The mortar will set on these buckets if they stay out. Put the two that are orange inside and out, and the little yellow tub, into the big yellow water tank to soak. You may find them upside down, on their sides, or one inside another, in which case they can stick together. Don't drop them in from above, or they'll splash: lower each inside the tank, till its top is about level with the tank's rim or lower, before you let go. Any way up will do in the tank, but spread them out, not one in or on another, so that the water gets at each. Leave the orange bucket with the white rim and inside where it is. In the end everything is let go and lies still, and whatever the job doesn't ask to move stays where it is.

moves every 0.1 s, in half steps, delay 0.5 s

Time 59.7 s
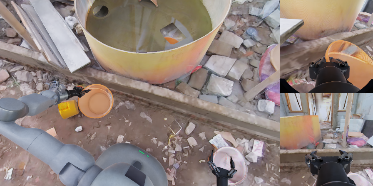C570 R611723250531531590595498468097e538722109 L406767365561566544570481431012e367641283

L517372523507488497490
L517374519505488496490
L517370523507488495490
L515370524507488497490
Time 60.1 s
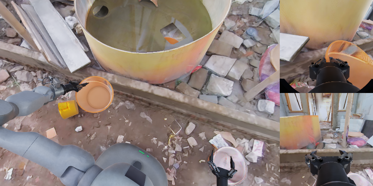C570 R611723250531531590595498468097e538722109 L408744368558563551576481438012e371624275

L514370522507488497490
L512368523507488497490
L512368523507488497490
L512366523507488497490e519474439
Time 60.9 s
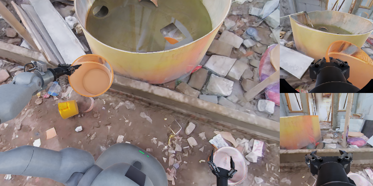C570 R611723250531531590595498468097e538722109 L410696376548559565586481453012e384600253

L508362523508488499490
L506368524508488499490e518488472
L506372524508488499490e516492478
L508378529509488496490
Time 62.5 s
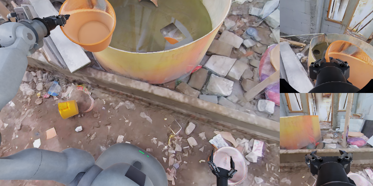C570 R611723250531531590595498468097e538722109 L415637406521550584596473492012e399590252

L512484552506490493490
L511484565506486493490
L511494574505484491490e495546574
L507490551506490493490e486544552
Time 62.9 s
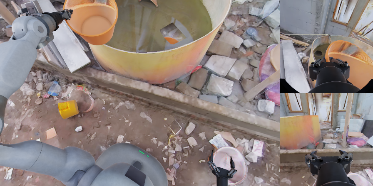C570 R611723250531531590595498468097e538722109 L416641418515549586595470501012e394596263

L510482552508490492490
L511484565507486490490
L508492573505484491490e525542572
L505486552506488493490e510540552
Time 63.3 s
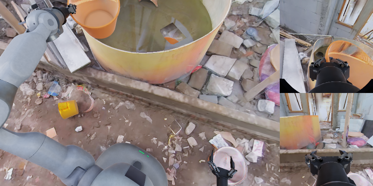C570 R611723250531531590595498468097e538722109 L417644430508549587594466510012e391603275

L507486551505488491490
L512492562505486491490
L511500570504484494490
L513514553502488495490
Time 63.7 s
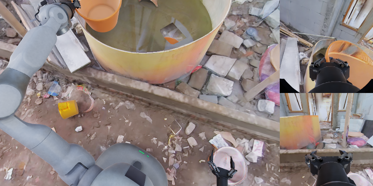C570 R611723250531531590595498468097e538722109 L418647441502548588591462518012e393611287

L521526539500494496490
L519522524498496496490e515536530
L520528515497498497490e507536525
L523538512497500497490
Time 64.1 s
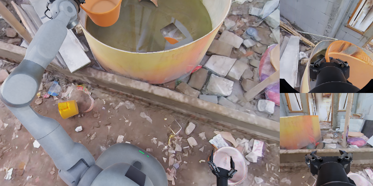C570 R611723250531531590595498468097e538722109 L419651453496548587587459527012e399618299

L522542510497500499490
L522544510496500500490
L529542511495500498490e508538523
L527530508e500540520
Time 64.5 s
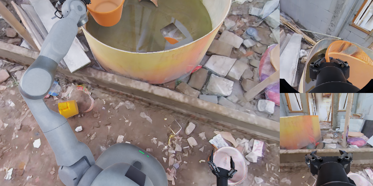C570 R611723250531531590595498468097e538722109 L422660459492551586585459533012e405626307

L523534507498500495490
L522542510497500497490
L526544510496502500490
L527540512496502500490e518540521
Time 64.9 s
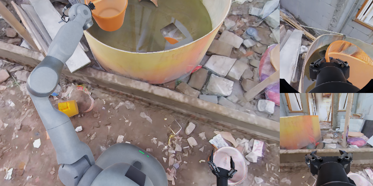C570 R611723250531531590595498468097e538722109 L425672461491555583585461535012e407631311

L527542512496500500490e519548522
L526544508496500495490
L519538509497500497490
L522528510497500499490
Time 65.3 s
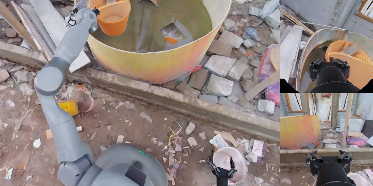C570 R611723250531531590595498468097e538722109 L429686462491560579585463537012e409639315

L521524508497500499490e519532514
L517514508e511534510
L514510507500500496490
L507500506
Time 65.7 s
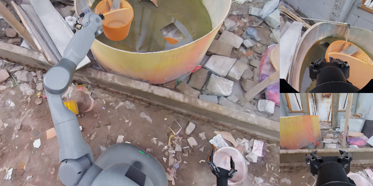C570 R611723250531531590595498468097e538722109 L432696463491563577586465539012e413646319

L509498505499500498490
L514496507
L514500507e507520506
L511500506e504522505
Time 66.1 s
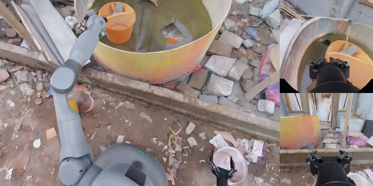C570 R611723250531531590595498468097e538722109 L435703464491565575586467539012e416651321

L512504503500500496490
L508500503
L508494503
L511488504
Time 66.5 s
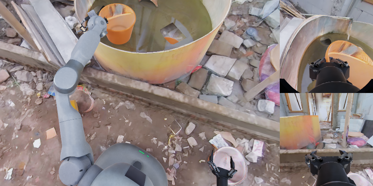C570 R611723250531531590595498468097e538722109 L436706464490566574586468540012e418653322

L511486504
L511486504
L509486505
L509486505
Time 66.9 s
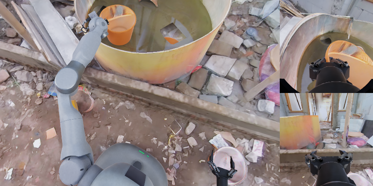C570 R611723250531531590595498468097e538722109 L436708464490567574586468540012e418656322

L509486505
L511488504
L511488504
L511488504
L511486504
L510486502
L510486502501500497540
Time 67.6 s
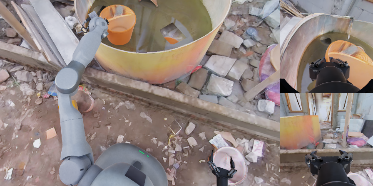C570 R611723250531531590595498468097e538722109 L436709464490567574586468541012e418656322

L508488503501500497540
L505492502500500500539
L502502499498502501520
L502502499498502501507
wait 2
L503504497
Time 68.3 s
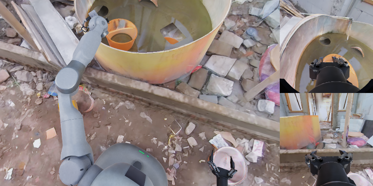C570 R611723250531531590595498468097e538722109 L437706465491566574585466540044e419656322

L503504497
L501504497
hold
hold
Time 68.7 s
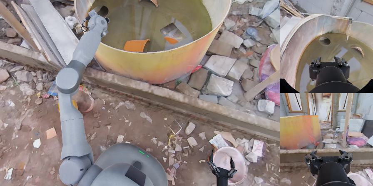C570 R611723250531531590595498468097e538722109 L437706465491567574585466540057e419655322

hold
hold
hold
L505480491501500502493
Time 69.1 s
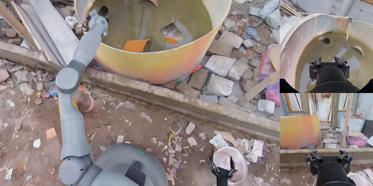C570 R611723250531531590595498468097e538722109 L437707465492567574586467540057e419655322

L509460481500502504493
L523430468500506504495
L530416459500508504500
L536402452498508505500
L537398449499508507500
L537396449501510506500
L532400449498510505500
L504434448497502499500e464490483
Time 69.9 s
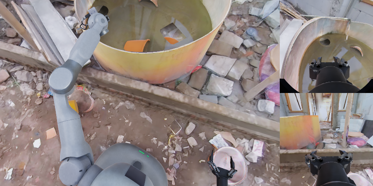C570 R611723250531531590595498468097e538722109 L438697460490567574587470539051e414651320

L479464448500498491500e441510480
L457506456501494487500
L453520462500492485500
L461528465498494486500
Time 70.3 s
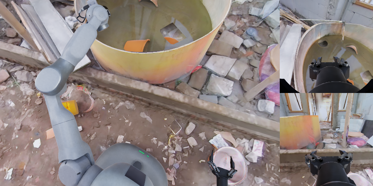C570 R611723250531531590595498468097e538722109 L444677450490568573590475535051e408643316

L456526469500494485500
L453528468500492485500
L450530465498492486500
L470518476500496489500
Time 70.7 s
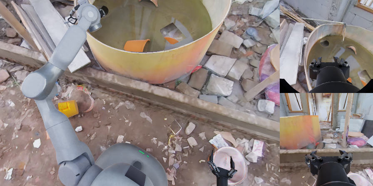C570 R611723250531531590595498468097e538722109 L437673440492568572587470538051e397644312

L468518477500494489500
L461522471501494487500
L444528468500492485500
L464518478500494489500
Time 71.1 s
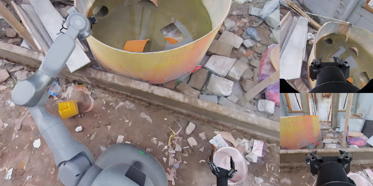C570 R611723250531531590595498468097e538722109 L427680434495570571581461544051e386651306

L471516478501494488500
L461522471501492487500
L444532468500490485500
L466518478500496489500
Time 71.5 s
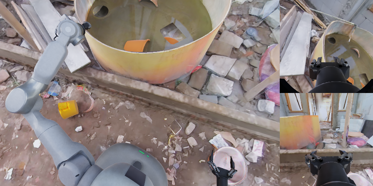C570 R611723250531531590595498468097e538722109 L417685428497571570575455549051e377657301

L466516478501496488500
L458520475501494487500
L445530469500490485500
L450526470500490485500
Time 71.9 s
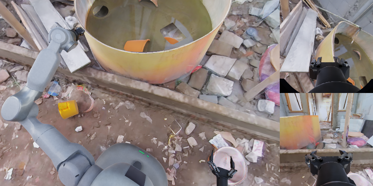C570 R611723250531531590595498468097e538722109 L408691423499571570567449553051e370663294

L451526469500492485500
L450526470502492484500
L464516478501494488500
L464518478500494489500
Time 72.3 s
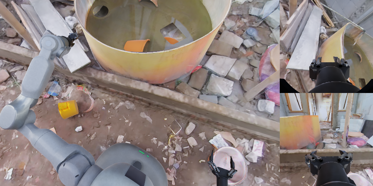C570 R611723250531531590595498468097e538722109 L399696417501572570560444557051e364670286

L458520475501492487500
L442530468500490485500
L463518479501494488500
L465516480501494488500
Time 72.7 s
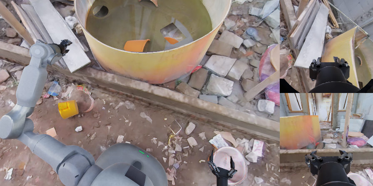C570 R611723250531531590595498468097e538722109 L387703410504572569549438561051e359679277

L456522475501494487500
L445528469500492485500e502550469
L445528469500490485500e505556472
L450534470498490486500
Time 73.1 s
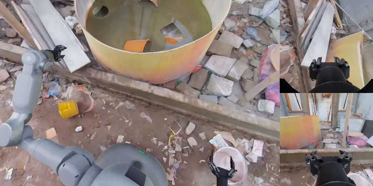C570 R611723250531531590595498468097e538722109 L379708405506572569540435564051e357684270

L447536469498490486500
L463520479500494489500
L471526473498494490500e511540484
L474536466497492488500e515548480
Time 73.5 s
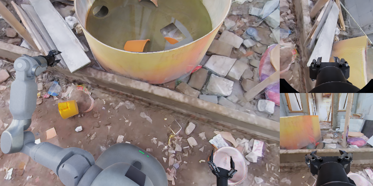C570 R611723250531531590595498468097e538722109 L370713400510571570531431566051e356691264

L471552458494490487500
L482532475497494493500
L487530475498496495500
L485540465494494492500
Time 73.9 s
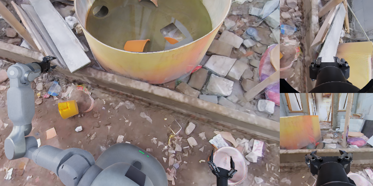C570 R611723250531531590595498468097e538722109 L360720393512571569520430569051e357699257

L480554454493492490500e517542473
L486536469495494493500e517536484
L490534472497494493500
L487542466494494492500
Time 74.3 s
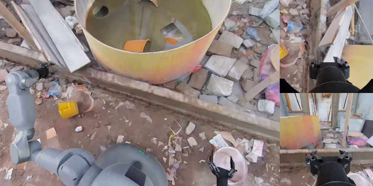C570 R611723250531531590595498468097e538722109 L356728387513573567512431572051e359706253

L481554456492492491500
L479552457493490490500
L478554455493490490500
L480556454492492491500
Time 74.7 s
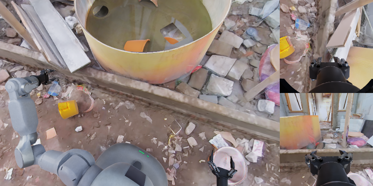C570 R611723250531531590595498468097e538722109 L353737380514575565505434575051e362712248

L486536469495494493500
L484538468495494493500e515520485
L481546462494492492500e516522482
L481554456493492490500
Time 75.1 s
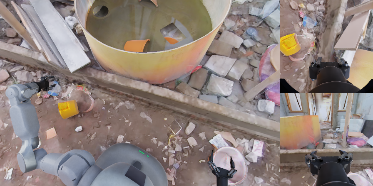C570 R611723250531531590595498468097e538722109 L350747371516577562496438578051e364716243

L486538469495494493500
L484538468495494493500
L481546462494492492500
L477558453492490491500
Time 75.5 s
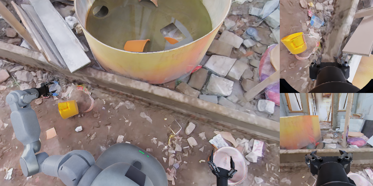C570 R611723250531531590595498468097e538722109 L347757364517579559489442581051e366719238

L484540468495494493500
L484538468495494493500
L483548462494494492500
L480556454492492491500
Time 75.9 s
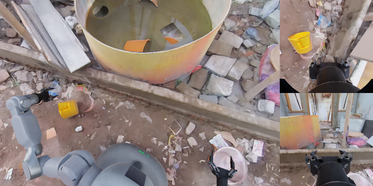C570 R611723250531531590595498468097e538722109 L344766357519580557482446582051e368722235

L478556455492490491500
L480556454492492491500e515514494
L479558452492492491500e515516495
L485538470497492493500
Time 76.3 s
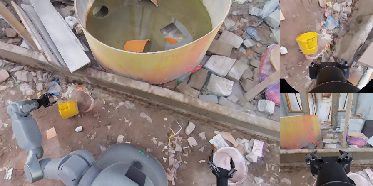C570 R611723250531531590595498468097e538722109 L341775349520582554475451584051e370724231

L484538468495492493500
L484546463494492492500
L481556456493492490500
L486542467494494492500
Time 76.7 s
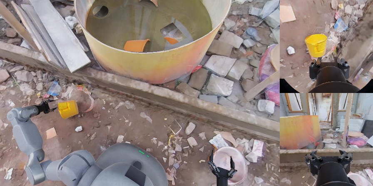C570 R611723250531531590595498468097e538722109 L337786340523583550467458585051e372726229

L486542469494494492500
L484548463494492492500
L481558456493490490500
L486542469495494493500e507510512
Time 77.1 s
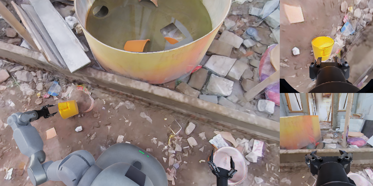C570 R611723250531531590595498468097e538722109 L334795332525584548461464585051e373727228

L487538471495494493500e507510516
L488532477497494493500
L487536471495494493500
L489528479496494495500
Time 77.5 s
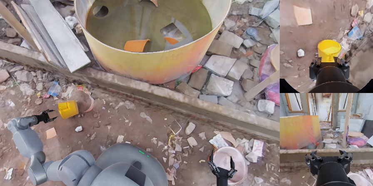C570 R611723250531531590595498468097e538722109 L331806324528585545454471584051e373728228

L492520486498496496500
L493516490498498496500
L494514492
L495512493499498498500
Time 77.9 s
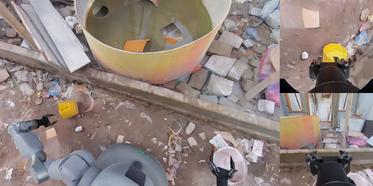C570 R611723250531531590595498468097e538722109 L329813318530585543450475583051e374729230

L497512493
L496510495499498498500e503504516
L496510495e504504518
L495506498501498497500
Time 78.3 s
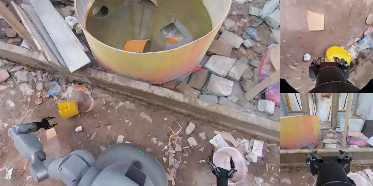C570 R611723250531531590595498468097e538722109 L327817315531585542447479582051e374728232

L496502500
hold
L500498504
L500498504
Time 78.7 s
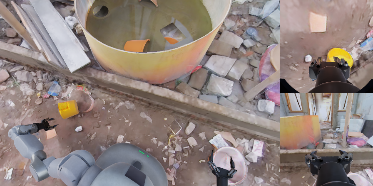C570 R611723250531531590595498468097e538722109 L326820312532585541446480582051e374729233

L500498504
L500498504
L500498504
hold
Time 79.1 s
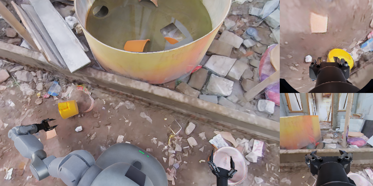C570 R611723250531531590595498468097e538722109 L326820312532585541445481582051e374729234

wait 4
L503508507
L509518516500498500500
L523536527499496498500
L530548535497494499500
L532550534497494499500
L528544529
L525540522
L526538519
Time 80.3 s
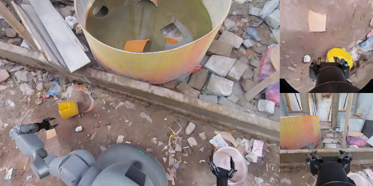C570 R611723250531531590595498468097e538722109 L327822315532585542445480581051e375730236

L521530513
L517522508
L508510503500500500460
L502504499500500500460
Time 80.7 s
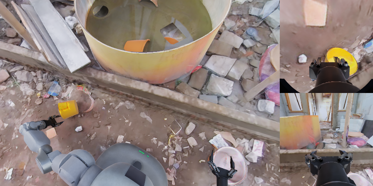C570 R611723250531531590595498468097e538722109 L333831322530585543442481579051e377732241

L501502497500500500460
L500502496500500500478
L501502497500500500487
L501502497500500500487
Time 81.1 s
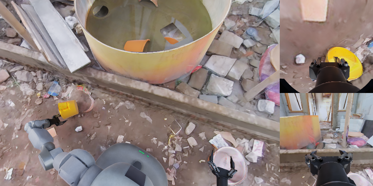C570 R611723250531531590595498468097e538722109 L336836325531585543442481579045e379733245

L501502497500500500487
L501484497
L501466497
L496438500
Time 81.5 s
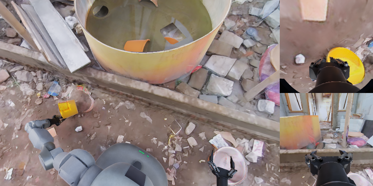C570 R611723250531531590595498468097e538722109 L336837325531585543442481579014e379733245

L495418504
L495426504
L495444504
L498472501
L497490499
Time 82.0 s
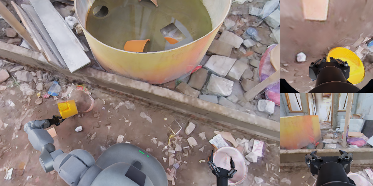C570 R611723250531531590595498468097e538722109 L337832324531585543442482579014e379734241

hold
L500500496
hold
hold
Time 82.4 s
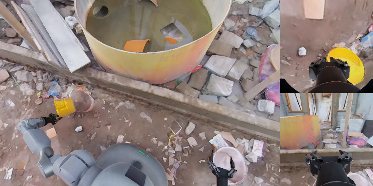C570 R611723250531531590595498468097e538722109 L337820325531585543442481579014e380734236

hold
L512482503502504504490
L526466508505508507490
L546436519514514511490
L559414524520518515490
L568400527521522519490
L570396530521522519490e514496437
L572396530521522519490e503488442
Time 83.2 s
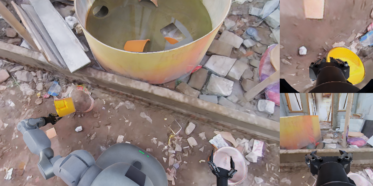C570 R611723250531531590595498468097e538722109 L338818325530585543443480580014e381735233

L572400525520524520490
L576400528521522517490
L576398528521522517490
L575400526521522517490e487476464
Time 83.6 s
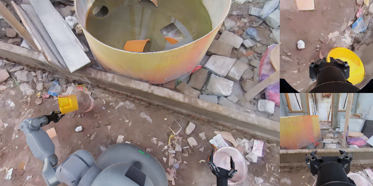C570 R611723250531531590595498468097e538722109 L350802329528582550456465583014e386738222

L572400525521522519490e477468467
L573404523520522520490
L577400525521524517490
L575402526521522517490
